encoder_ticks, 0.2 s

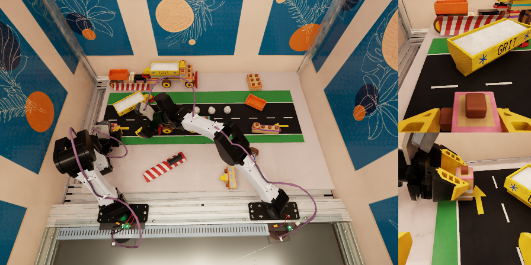R joints 49 145 122 -8 -33 -17, 370 258 107, 6 90 -43, 100 -8 -2, 93. L joints 26 108 20 72 29 8, 374 402 56, 97 -6 -25, -6 -100 0, 42. Camera -166 -1 943, 50 -1 -87, -1 -100 0
2608,3699,3440,1958,1677,1852,93,2344,3275,2271,2866,2373,2141,42

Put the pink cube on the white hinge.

2608,3699,3440,1958,1677,1852,93,2343,3285,2262,2803,2361,2144,0
